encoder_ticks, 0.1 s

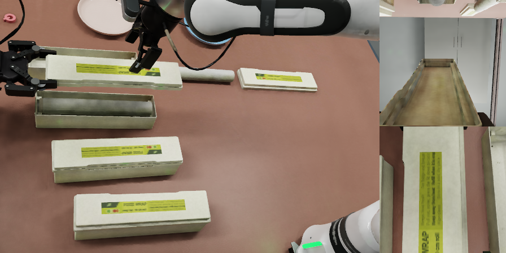R joints 19 23 31 -99 1 133 -44, 454 16 259, -1 29 -96, 100 1 0, 88. L joints 51 53 -63 -134 -74 132 -22, 450 181 198, 2 -100 1, 100 2 0, 83. Camera -113 183 892, 48 -36 -80, -17 -93 32
2267,2315,2399,918,2056,3556,1544,88,2633,2655,1334,519,1212,3554,1793,83

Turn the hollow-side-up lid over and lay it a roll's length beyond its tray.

2278,2334,2394,921,2047,3570,1551,89,2633,2655,1334,518,1212,3553,1794,43
